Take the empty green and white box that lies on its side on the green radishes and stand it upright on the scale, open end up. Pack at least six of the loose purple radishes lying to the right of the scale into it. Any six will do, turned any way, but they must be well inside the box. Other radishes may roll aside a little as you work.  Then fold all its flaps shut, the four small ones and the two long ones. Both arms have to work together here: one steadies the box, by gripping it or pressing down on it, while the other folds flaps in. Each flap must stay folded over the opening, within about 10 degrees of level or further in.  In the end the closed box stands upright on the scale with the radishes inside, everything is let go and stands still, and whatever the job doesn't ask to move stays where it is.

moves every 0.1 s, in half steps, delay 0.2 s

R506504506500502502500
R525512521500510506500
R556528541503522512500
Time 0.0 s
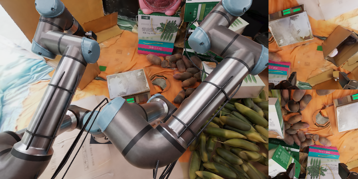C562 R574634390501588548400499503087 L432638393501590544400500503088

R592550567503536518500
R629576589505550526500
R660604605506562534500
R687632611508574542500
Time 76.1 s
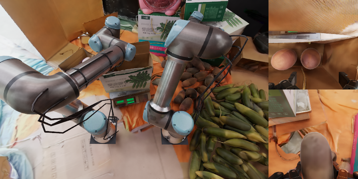C562 R573723451467594490493508599061 L459694401485599497402485484087

R404384397488498541490 L530400502503500480500
R425410418492498533490 L526420503503500484500
R423406416492500533490 L532418502503500480500
R421404414490500535490 L536416504505500478500
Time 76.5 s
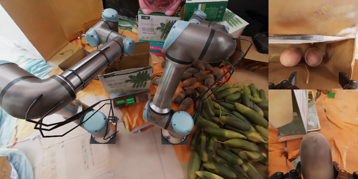C562 R563712440454588486491511599061 L462684401491600498402491484087

R412394405490500537490 L544408503505500474500
R404384397488498541490 L550402505506500470500
R425410418492498533490 L540422504505500476500
R419406420492498533490 L542420504505500474500
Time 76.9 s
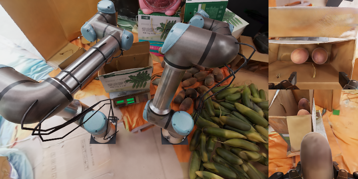C562 R553700429442580482489514598061 L466674402500600500401500483087

R413402421492498533490 L544416503504500472500
R399392422490500535490 L550408503506500470500
R387382422490500535490 L554400505506500466500
R409406443492500527490 L542420504505500474500
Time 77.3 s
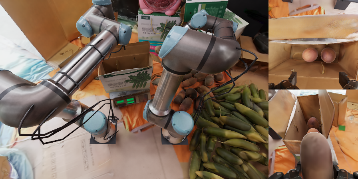C562 R543688419431570479486515598061 L471664402511599502402511483087

R401404452494500526490 L544418503504500472500
R393402458493498524490 L546414503506500472500
R378394463494498526490 L550406505506500470500
R366384466494498526490 L554398505506500466500
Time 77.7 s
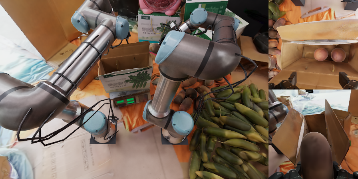C562 R531676411423559476484517597061 L477654403523597504404524483087

R392408476495500520490 L542420504505500474500
R389406478495500518490 L544418503505500474500
R385404479495500518490 L546416503506500472500
R387406480495500518490 L544416503506500472500
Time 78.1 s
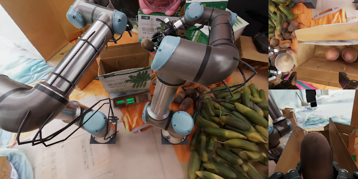C562 R517664407418550474481518596061 L483643403535593506408536484087

R391408480495498518490 L544418503506500474500
R419432487497498514490 L532438502505500480500
R447454491498498508490 L520458503503500488500
R470474496 L510476501502500492500
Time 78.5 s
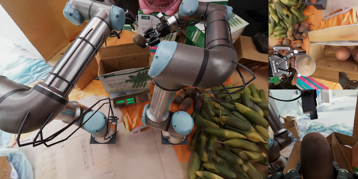C562 R504653405414543473480519596061 L489634403546589508413546485087

R484486497 L504486502
R492492498 L502492500
R496494498 L500496500
R498496500 L500496500
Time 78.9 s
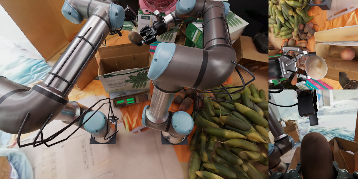C562 R499649404413541472478519596061 L491630404549587508415550486087

hold
hold
hold
hold
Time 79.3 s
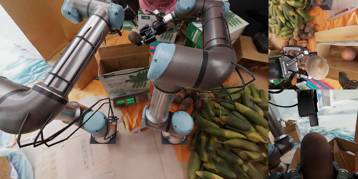C562 R498649404413541472478519596061 L491630404550586509415551486087

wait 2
L504510502
L508518502
L514526503
L516532503
L518536503
L520538503
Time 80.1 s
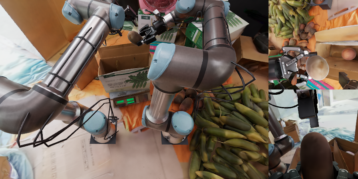C562 R498649404413541472478519596061 L491631404550586509415551486087

L520538503
L520538505
L520538505
L520538505
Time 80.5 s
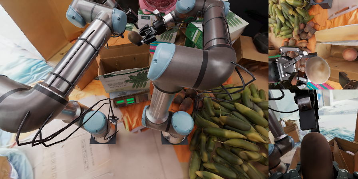C562 R498649404413541472478519596061 L493635404550586509415551486087

L514530503498500500460
L510522501498500500460
L506514502498500500460
L504508500
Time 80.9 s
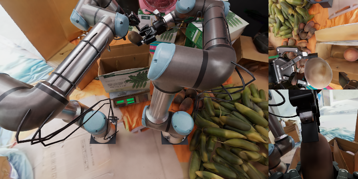C562 R498649404413541472478519596061 L496638405550586509415551486087

L502506500500500500460
L502504500500500500460
R498498500500502502526 L502500498500500500460
R500496500500502502526 L502500498500500500460
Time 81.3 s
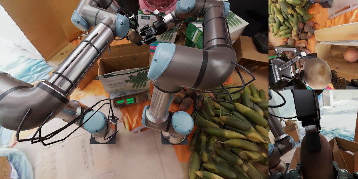C562 R499649404413541472478519596061 L496640405550586509415550485057

R520482507500502502526 L502484498500500500460
R543464514500500500526 L502468498
R577440524500500500522 L500444500
R604422532500500500507 L500422500
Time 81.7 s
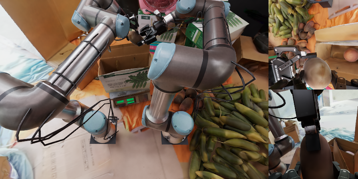C562 R499648404413541473479519596072 L496640405550586508415550485057

R624406539 L500408500
R635398542 L500400500
R628402539 L500404500
R618410535 L500412500
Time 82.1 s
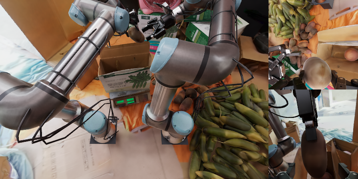C562 R510640408413541473479519596087 L496632405550586508415550485057

R590430527500500500486 L500430500
R567448518500500500486 L498446500
R543468512500500500486 L498464500
R524480507 L498476500
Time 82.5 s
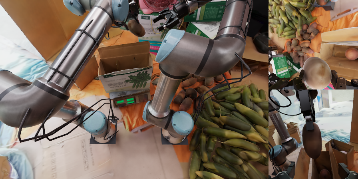C562 R524629412413540473479519596087 L496622405550586508415550485057

R514490503 L498486500
R506494502 L500492500
R504498502 L500494500
L500496500
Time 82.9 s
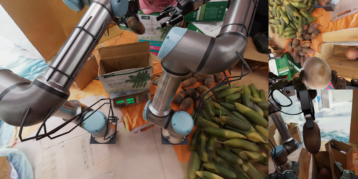C562 R528626413413540473479519596073 L496619405550586508415550485057

L500496500
hold
hold
hold
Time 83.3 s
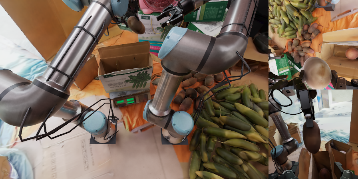C562 R529626414413540473479519596073 L496618405550586509415550485057

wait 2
R500504500
R504514500502498498500
R510530503504494496500
R518554505506492494500
R526578506510488491500
R533602508511486487500
R541624510515482485500
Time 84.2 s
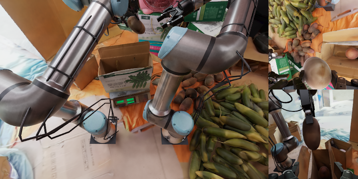C562 R530629414414542472478518596073 L496618405550586509415550485057

R549646509517478483500
R557666509519476481500
R562686506521474479500
R568702506523472475500
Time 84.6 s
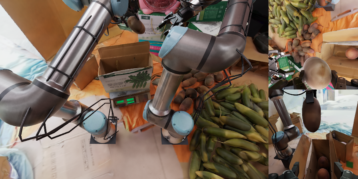C562 R535643415418549469472513595073 L496618405550586509415550485057

R572716502522470473500
R576726498524468471500
R580734493524466469500
R582738489524466467500
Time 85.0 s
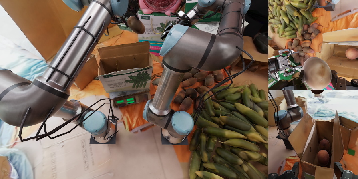C562 R543667416428560465462508592073 L496618405550586509415550485057

R583740483524464465500
R585738477524464463500
R586734471524464463500
R586728465524464461500
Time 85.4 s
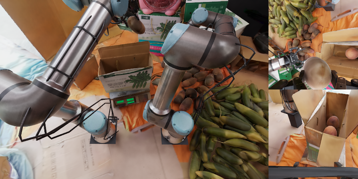C562 R553695415442572463450505587073 L496618405550586509415550485057

R584718459522466461500
R581706453522466459500
R579690447520468459500
R577674442520468457500
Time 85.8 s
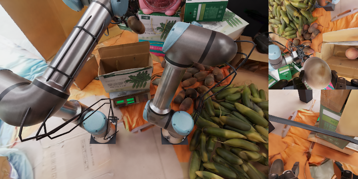C562 R563723412460584463439506579073 L496618405550586509415550485057

R573658438518470457500
R568640434516472457500
R564622430516474459500
R558604429514476459500
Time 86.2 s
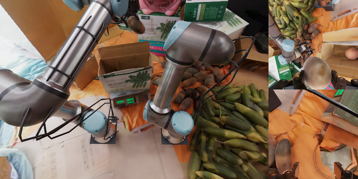C562 R573745405481592467430511571073 L496618405550586509415550485057

R554586429512478461500
R550570429512480463500
R544554429510482465500
R540542432508484467500
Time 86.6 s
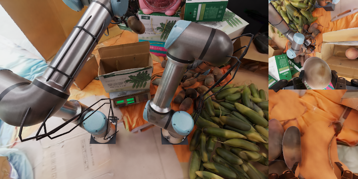C562 R581758397500596471426519564073 L496618405550586509415550485057

R534530436508486469500
R529520442506488474500
R525514448505490476500
R520508457505492480500
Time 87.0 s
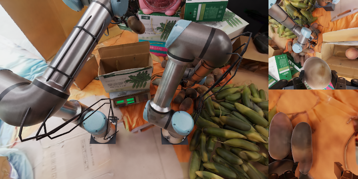C562 R586764389515596476425527560073 L496618405550586509415550485057

R514504465503494484500
R510502473501496490500
R505502482502496494500
R501500490
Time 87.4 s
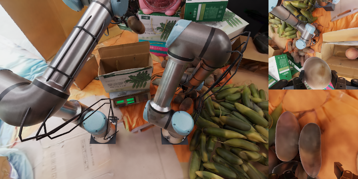C562 R589765384525594478425533558073 L496618405550586509415550485057

R502500494
R500500496
hold
hold
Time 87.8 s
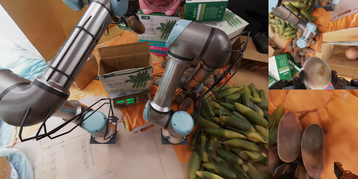C562 R589765382527594479425534557073 L496618405550586509415550485057

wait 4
L504520508498500502490
L517576525496500508490
L537660546495500518490
L551754559492500529490
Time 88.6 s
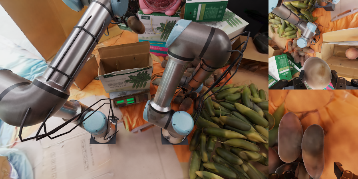C562 R589765382527594479425534557073 L496618405549586508415550485057

L545726548493500524490
L544784540492500531490
L531716522495500522490
L527766510494500530490
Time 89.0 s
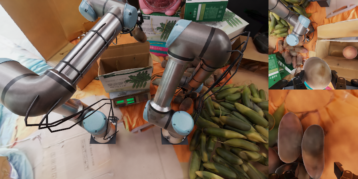C562 R589765382527594479425534557073 L501641411542591506411542484057

L516704503495500522490
L509748487496500528490
L498764472498500532490
L494714472497500526490
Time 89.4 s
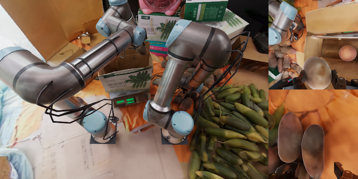C562 R589765382527594479425534557073 L505670413532595504407532483057

L486704465499502526490
L484656467499502520490
L487610475499500514490
L489568483500500508490
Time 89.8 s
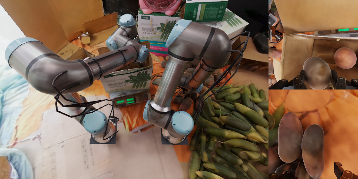C562 R589765382527594479425534557073 L505697410521598503404521483057

L493538490
L496520494
L498510498
L498506498
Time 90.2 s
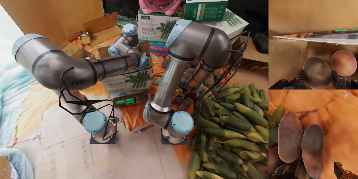C562 R589765382527594479425534557073 L504707408516599503403517484057

hold
hold
hold
hold
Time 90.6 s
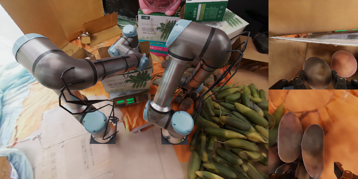C562 R589765382527594479425534557073 L503708407516599503403516484057

hold
R502502500 L502500500
R502504498 L502502500
R502506498 L500504500
R502508498498502500500 L500504500
R504508496 L500504502
R504508496 L500506500
R504508498 L500506500
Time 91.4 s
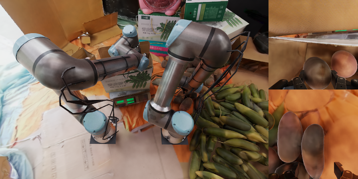C562 R589766382527594479425534557073 L503709407516599503403516484057

R504508498 L500506500
R504508498 L500506500
R506508498 L500506500
R506508498 L500506500
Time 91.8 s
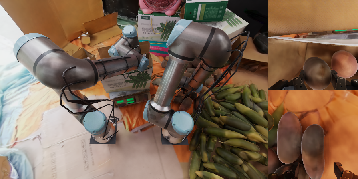C562 R589767382527594479425534557073 L503709407516599503403516484057

R506508498500502500500 L500506500
R504508498 L500506500
R504508496 L500506500
R504508496 L500506500
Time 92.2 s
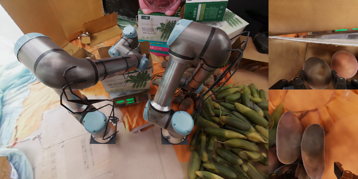C562 R590768382527594479426534557073 L503710407516599503403516484057

R504508496 L500506500
R504508496 L500506500
R504508496 L500506500
R504508496500502500500 L500506500
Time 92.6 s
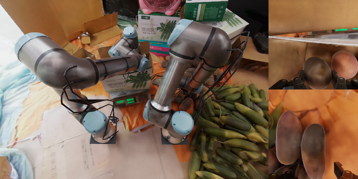C562 R590768381527594479426534558073 L503711407516599503403516484057

R504508496 L500506500
R502508496 L500506500
R502508498 L500506500
R502508498 L500506500
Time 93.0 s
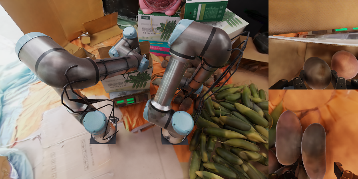C562 R591769381527594479426534558073 L503711407516599503403516484057

R502508498 L500506500
R502508498 L500506500
R504508498 L500506500
R504508496 L500506500
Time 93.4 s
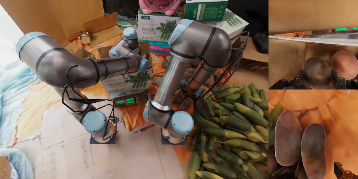C562 R591770381526594479426534558073 L503712407516599503403516484057

R504510496 L500508500
R504510496 L500508500
R502510496 L500508500
R502510496 L500506500
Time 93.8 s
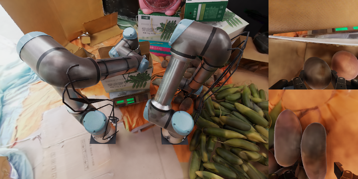C562 R591771381526594479426534559073 L503713407516599503403516484057

R502508496 L500506500
R502508496 L500506500
R502508498 L500506500
R502508498 L500506500
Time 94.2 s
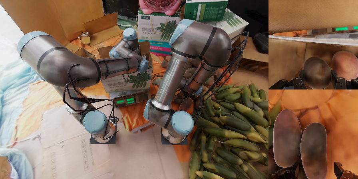C562 R591772380526594479426534559073 L503714407516599503403516484057

R502508498 L500506500
R504508498 L500506500
R504508498 L500506500
R504508498 L500506500
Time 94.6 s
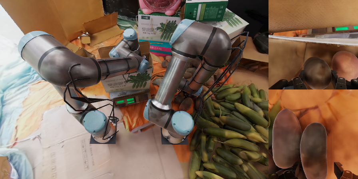C562 R592773380526594479426534559073 L503714407516599503403516484057

R504508498 L498506500
R504508498 L498506500
R504510498 L498506500
R504510498 L500506500
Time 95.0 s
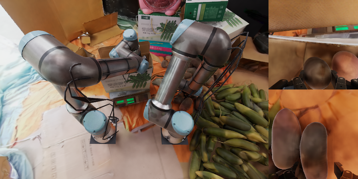C562 R592774380526594479426534559073 L503715407516599503403516484057

R502508498 L500506500
R504508498 L500506500
R504508498 L500506500
R504508498 L500506500
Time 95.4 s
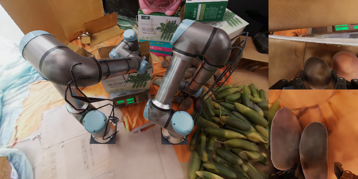C562 R592775380526594479426534559073 L503716407516599503403516484057

R504508498 L500506500
R504508498 L500506500
R504508498 L500506500
R504508498 L500506500
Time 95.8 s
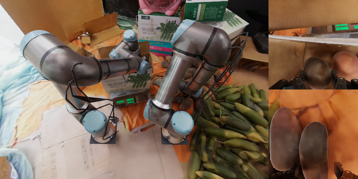C562 R592775379526594479426534559073 L503716407516599503403516484057

R504508498 L500506500
R504508498 L500506500
R504508498 L500506500
R504508498 L500506500
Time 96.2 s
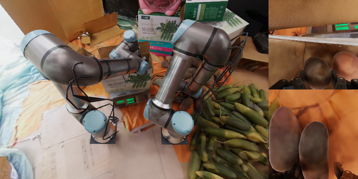C562 R593776379526594479426534559073 L503717408516599503403516484057

R504508498 L500506498
R504508498 L500506498
R504508498 L500506500
R504508498 L500506500
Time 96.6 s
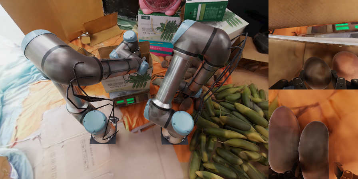C562 R593777379526594479426534559073 L503718407516599503403516484057

R504508498 L500506500
R504508498 L500506500
R504508498 L500506500
R504508498 L500506500
